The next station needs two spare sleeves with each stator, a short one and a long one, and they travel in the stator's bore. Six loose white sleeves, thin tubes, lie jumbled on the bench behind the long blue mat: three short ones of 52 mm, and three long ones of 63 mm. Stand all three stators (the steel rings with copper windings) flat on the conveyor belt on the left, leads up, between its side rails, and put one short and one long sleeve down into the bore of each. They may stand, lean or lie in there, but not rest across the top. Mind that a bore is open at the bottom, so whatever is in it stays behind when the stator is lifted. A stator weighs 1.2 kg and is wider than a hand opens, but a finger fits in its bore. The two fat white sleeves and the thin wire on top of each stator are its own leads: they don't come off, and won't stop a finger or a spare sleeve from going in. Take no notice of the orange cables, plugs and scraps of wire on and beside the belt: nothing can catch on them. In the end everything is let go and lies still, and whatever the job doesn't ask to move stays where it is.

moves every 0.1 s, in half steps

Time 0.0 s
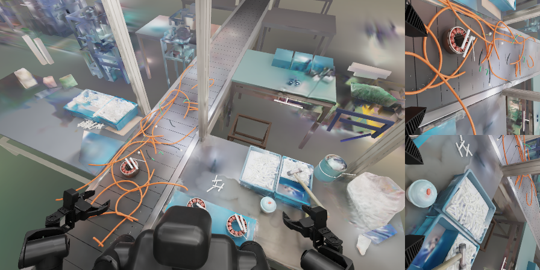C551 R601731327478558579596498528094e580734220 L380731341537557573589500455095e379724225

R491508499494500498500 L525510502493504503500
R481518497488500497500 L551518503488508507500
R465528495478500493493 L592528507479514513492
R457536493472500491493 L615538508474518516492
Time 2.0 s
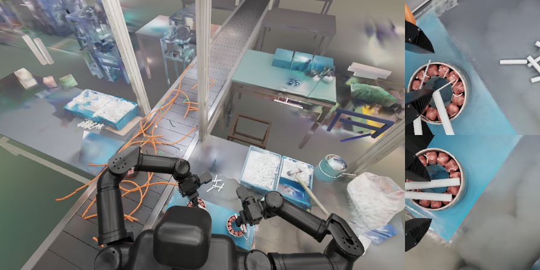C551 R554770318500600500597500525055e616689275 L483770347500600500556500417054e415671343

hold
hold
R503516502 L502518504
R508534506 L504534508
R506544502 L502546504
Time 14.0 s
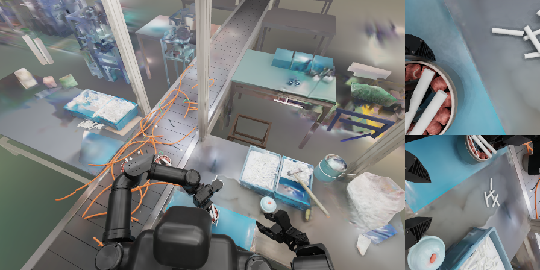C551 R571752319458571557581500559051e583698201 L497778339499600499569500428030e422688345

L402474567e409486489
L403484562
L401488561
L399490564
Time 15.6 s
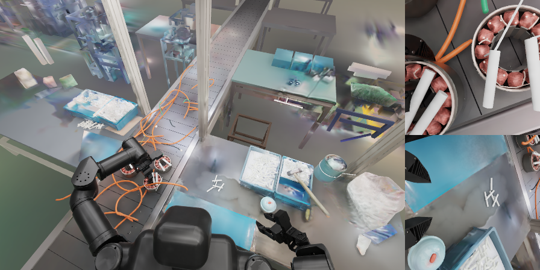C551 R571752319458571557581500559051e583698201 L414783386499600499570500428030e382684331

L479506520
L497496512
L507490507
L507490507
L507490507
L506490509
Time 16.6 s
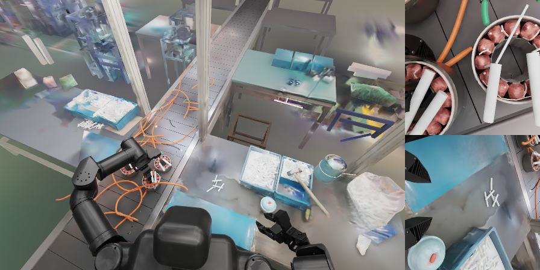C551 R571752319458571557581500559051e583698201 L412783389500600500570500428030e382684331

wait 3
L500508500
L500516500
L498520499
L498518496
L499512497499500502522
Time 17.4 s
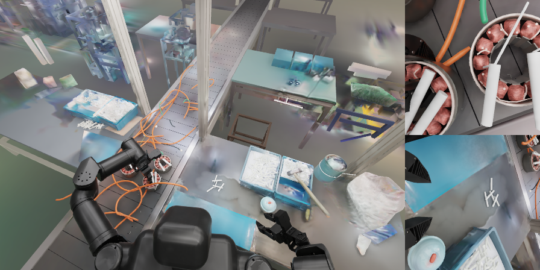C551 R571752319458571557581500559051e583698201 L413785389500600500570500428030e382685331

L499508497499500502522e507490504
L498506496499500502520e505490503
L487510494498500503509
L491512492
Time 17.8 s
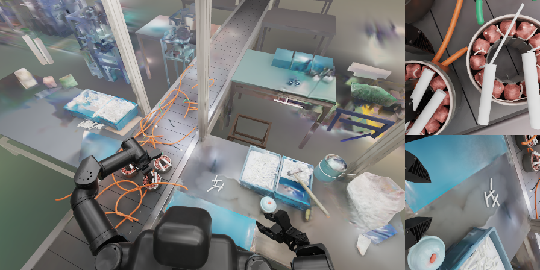C551 R571752319458571557581500559051e583698201 L413785390501600501570500428050e383684331

L493512493
L496510492
L497506493
L499504497
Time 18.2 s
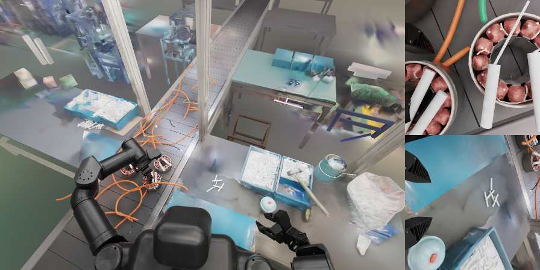C551 R571752319458571557581500559051e583698201 L412786389500600500570500428051e383684331

hold
hold
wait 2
L500474500
L500448500
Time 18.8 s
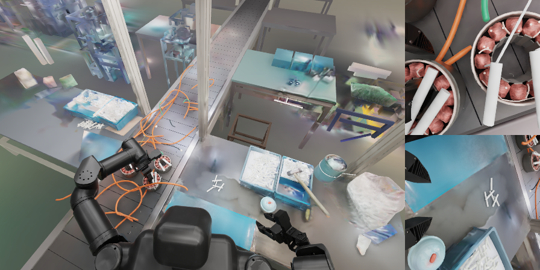C551 R571752319458571557581500559051e583698201 L412783388500600499570500428051e383683331

L512406501504500498500
L523382498505500496500
L572418490515504488492
L617468480520506482492e484486484
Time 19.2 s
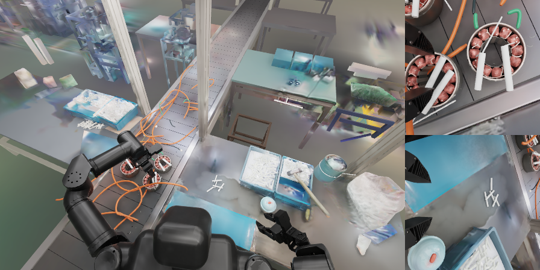C551 R571752319458571557581500559051e583698201 L423767387506600506569500428048e380677328

L636504464517508478486e490500491
L630508465521508480489
L632510461519508479485
L636512459517510478490
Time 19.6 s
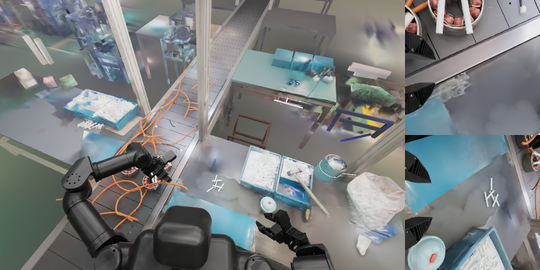C551 R571752319458571557581500559051e583698201 L450769380521596520566501425032e379679328

L636514459517510478487
L637518455516510477491
L637526455516508477491
L634532458517508478494
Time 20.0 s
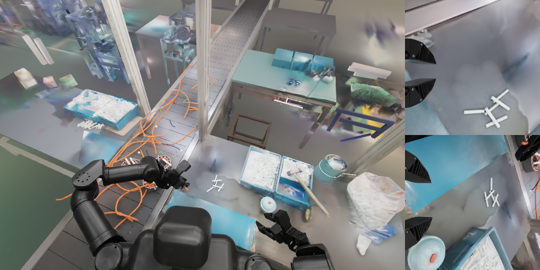C551 R571752319458571557581500559051e583698201 L478772374537587531562501422021e383687331

L629540455516510477500
L624544456513508477500
L594538464508506484500
L568532471506506487500
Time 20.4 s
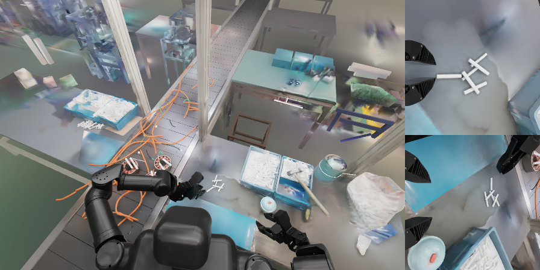C551 R571752319458571557581500559051e583698201 L501779367551578536558500418019e391698336

L530516491504502493500
L507510493
hold
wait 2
L513506513
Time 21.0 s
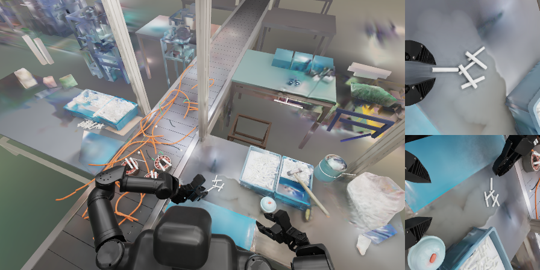C551 R571752319458571557581500559051e583698201 L503781366553577537557500418019e394701336

L528514523
L529524522
L522532517
L509526508
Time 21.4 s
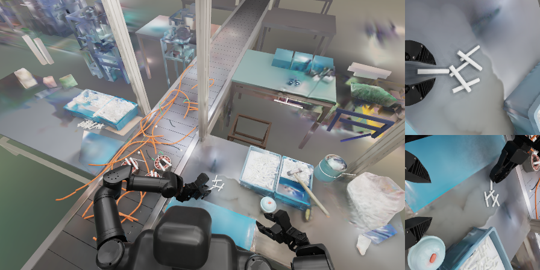C551 R571752319458571557581500559051e583698201 L508786370553576537558500418019e399703338

L502516501
L500506500500500500481
L501504498500500500481
L500502500500500500488
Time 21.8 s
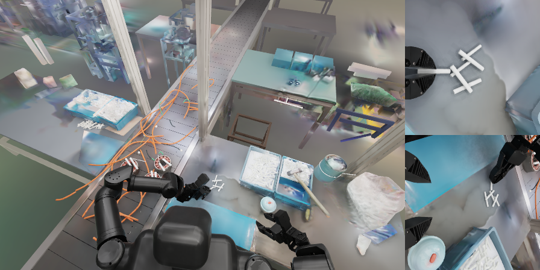C551 R571752319458571557581500559051e583698201 L508787370553576537558500418006e399704338

L498502499500500500495
L498502499500500500495
L498502499500500500495
L498478499
L496454499
L467428514497502508494
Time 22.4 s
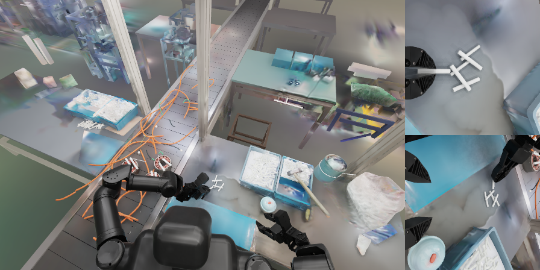C551 R571752319458571557581500559051e583698201 L506783369551578535557499418006e397701338

L434420523493504514494
L404430539490506518494
L386448541488508521494
L375458546489506524494
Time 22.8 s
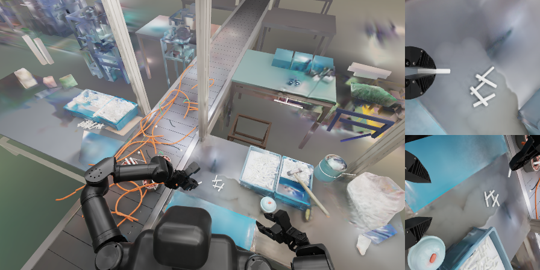C551 R571752319458571557581500559051e583698201 L486772374541588524553499415006e390687336

L376460544489504524494
L373464545489504524494
L373468545489506524494
L372474544489506527494
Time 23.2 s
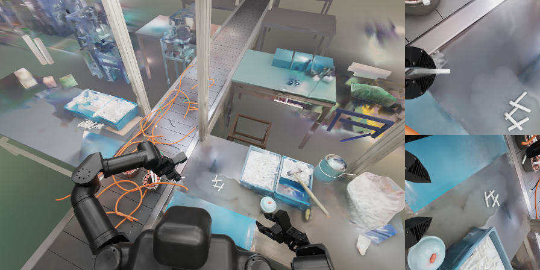C551 R571752319458571557581500559051e583698201 L460767381526596513548499412006e386677333

L371478541489506527494
L372484539489506527494
L372488539489504527494
L372494536489504527494
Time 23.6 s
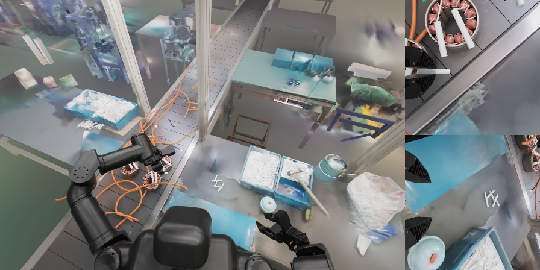C551 R571752319458571557581500559051e583698201 L434765389508600504544500410006e386670331

L370496535489506527494
L370498535489506527494
L370498535489506527494
L369498537488506528494
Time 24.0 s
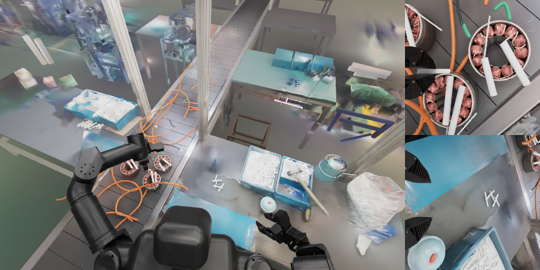C551 R571752319458571557581500559051e583698201 L408765396489599495539499408006e389667332

L367498536490506529494
L373498535491506528494e514516512
L377500533492506526494e511524512
L408504522492504519494
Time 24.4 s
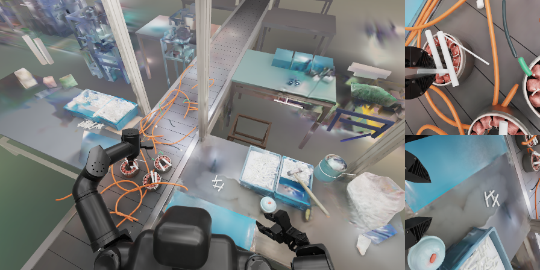C551 R571752319458571557581500559051e583698201 L383765402471595489534500406006e392669335

L431502516495502514494
L466500511498502506494
L489500502
hold
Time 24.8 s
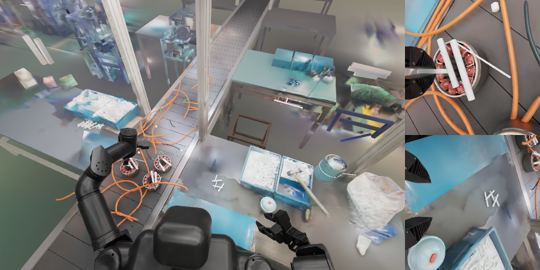C551 R571752319458571557581500559051e583698201 L377765404467593488533500406006e393671336

hold
hold
L503518507
L505538511
L506552506
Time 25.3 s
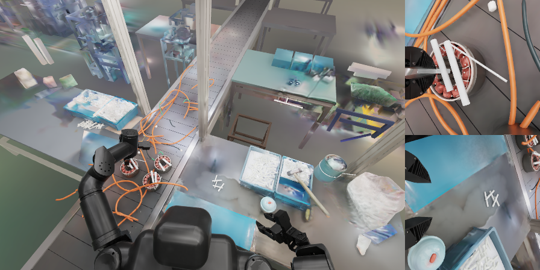C551 R571752319458571557581500559051e583698201 L377770405466593488533500406006e394674337

L503552502
L503542499
L503532499
L503516502500500500514
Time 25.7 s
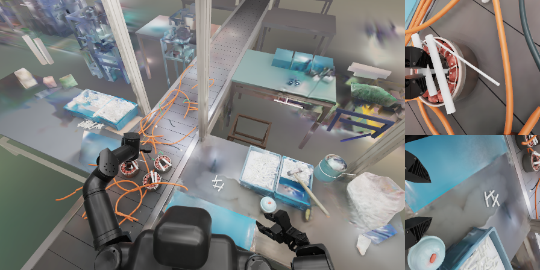C551 R571752319458571557581500559051e583698201 L377777405466593488533500406006e396679338

L503506502500500500508
L503502502500500500506
hold
hold
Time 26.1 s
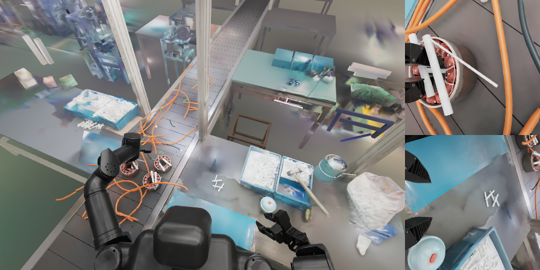C551 R571752319458571557581500559051e583698201 L377778405466593488533500406013e396679338

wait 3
L504474498
L508448498501500498500
L554446495506502487500
L598462487509506480500
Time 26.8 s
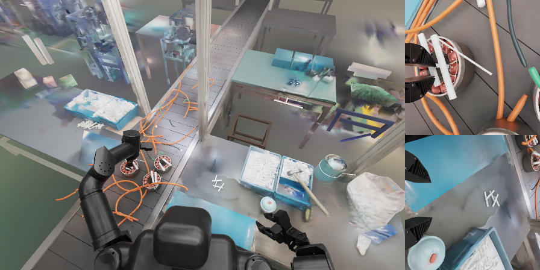C551 R571752319458571557581500559051e583698201 L384770404471595490532500405013e394674337

L633482481509508472500
L640492481510508471500
L642498480510508471500
L644498479508510470500
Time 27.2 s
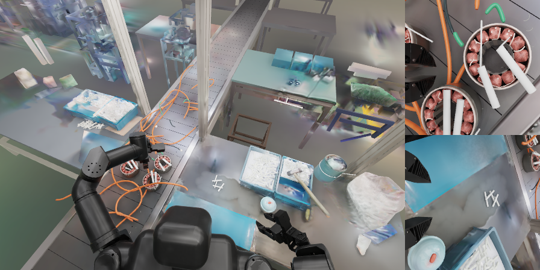C551 R571752319458571557581500559051e583698201 L413769400492600498527500404013e391670334

L643500478508510470500
L641504477507508468500e490528500
L642504475507508468500e495534504
L642506475507508468500
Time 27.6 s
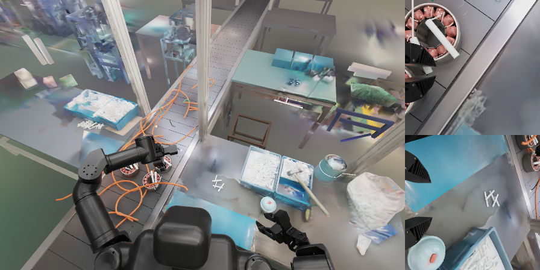C551 R571752319458571557581500559051e583698201 L442770396514599504522500402013e390675335

L640504474506510470500
L642504475506510470500
L645506475504508469500
L642510475504508469500
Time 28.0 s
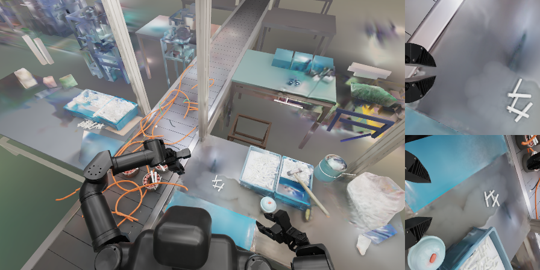C551 R571752319458571557581500559051e583698201 L472770392536593506516501401013e393681337

L639520476504508469500
L638526475502508468500
L632534476501508469500
L627540477502508472500
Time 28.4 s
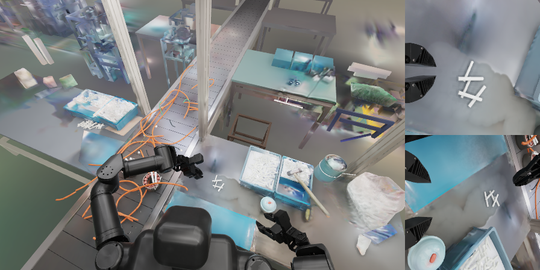C551 R571752319458571557581500559051e583698201 L500775387556582506510500401013e400692340

L597536481502506479500
L569530487501504484500e528552502
L533514498501500491500e513532499
L509508497
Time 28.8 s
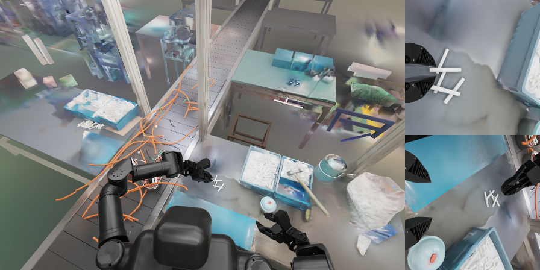C551 R571752319458571557581500559051e583698201 L512780385564577505508500400013e406700341

hold
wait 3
L514508505
L528518505
L532528500
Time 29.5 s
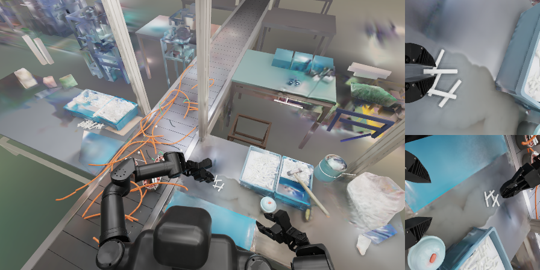C551 R571752319458571557581500559051e583698201 L516782386564577505508500400013e409702342

L522534500
L509528501
L503518499
L500508500500500500486
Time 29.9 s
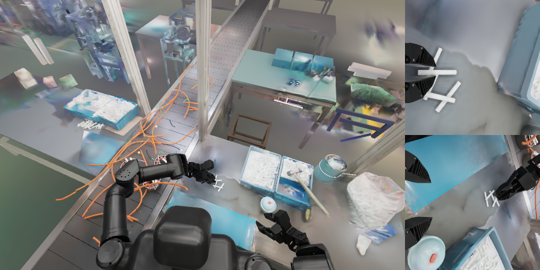C551 R571752319458571557581500559051e583698201 L517786386564576505508500400011e412704342

L501504498500502500486
L501502498500502500492
L501502498500500500494
L502502497500500500494
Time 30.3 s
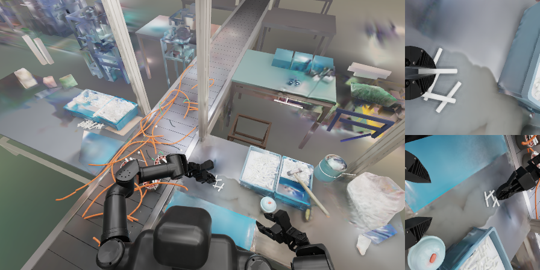C551 R571752319458571557581500559051e583698201 L517786386564576505508500400007e412705342

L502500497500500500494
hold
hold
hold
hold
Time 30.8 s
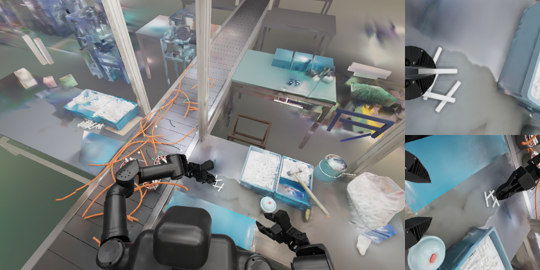C551 R571752319458571557581500559051e583698201 L518786386564576505508500400007e412704342

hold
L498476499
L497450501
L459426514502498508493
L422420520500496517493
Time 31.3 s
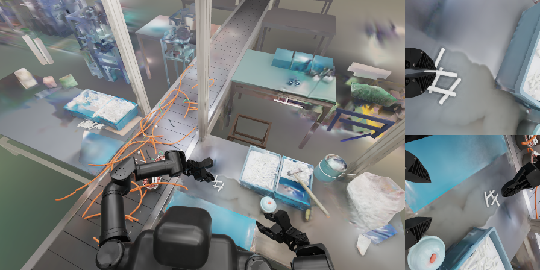C551 R571752319458571557581500559051e583698201 L512778385560580504509499400001e408698342

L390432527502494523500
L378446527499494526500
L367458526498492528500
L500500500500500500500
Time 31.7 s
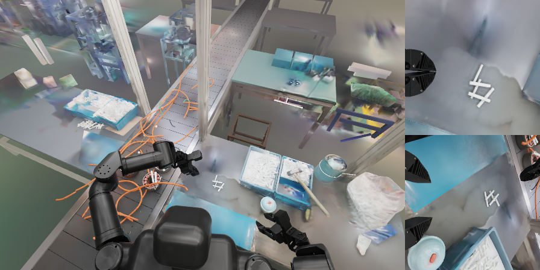C551 R571752319458571557581500559051e583698201 L491769390547588506513500401000e399686340

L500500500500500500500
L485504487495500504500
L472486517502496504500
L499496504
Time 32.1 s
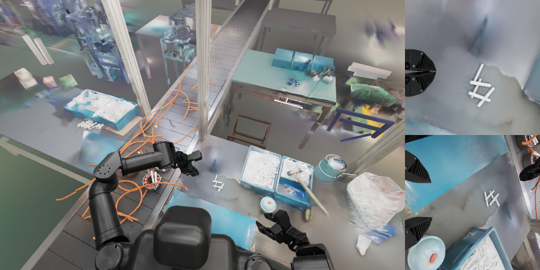C551 R571752319458571557581500559051e583698201 L491770388547588505513498401000e399686340

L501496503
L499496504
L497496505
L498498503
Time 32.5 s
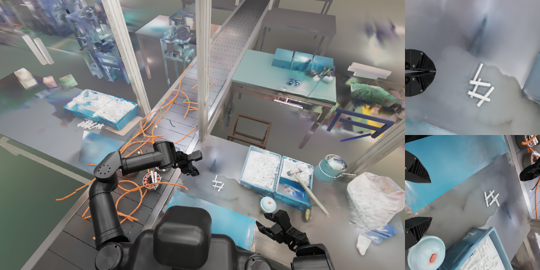C551 R571752319458571557581500559051e583698201 L491769388546588505513499401000e400687340

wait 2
L526500498501508491514
L553498493504518483508
L590516481503528473515
L612532477501534467510
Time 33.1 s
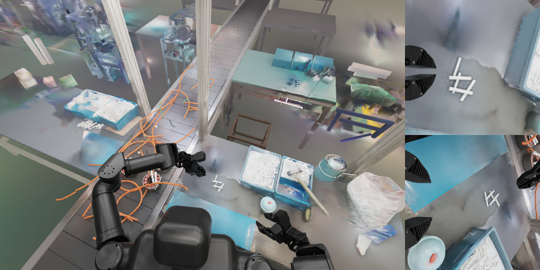C551 R571752319458571557581500559051e583698201 L504769387560580499497501400011e402691341

L579556479496522481509
L539566488497506493500
L516540494
L506516494
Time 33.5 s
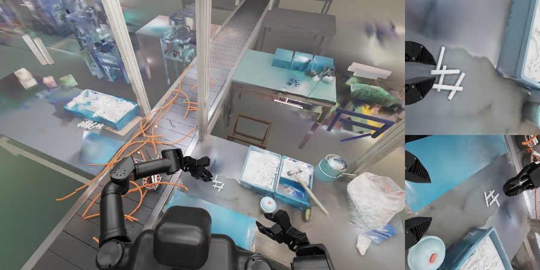C551 R571752319458571557581500559051e583698201 L512778385564577495491500400017e408699342

L504500498
L504500498
L504500498
L504500498
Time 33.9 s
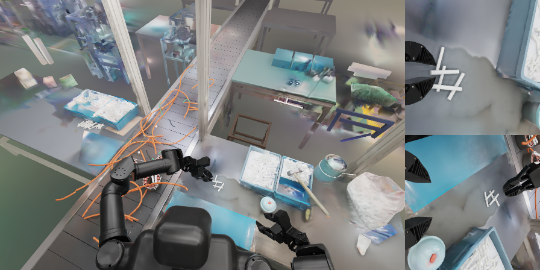C551 R571752319458571557581500559051e583698201 L512778385564577495491500400017e408699342

hold
hold
hold
L516510498
L531518497500498500500
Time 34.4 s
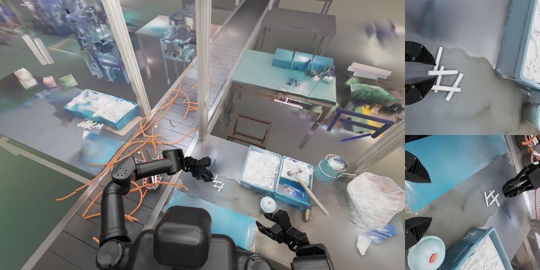C551 R571752319458571557581500559051e583698201 L514780385564577495491501400017e410700342

L531530494
L519536496
L506528499
L498518499
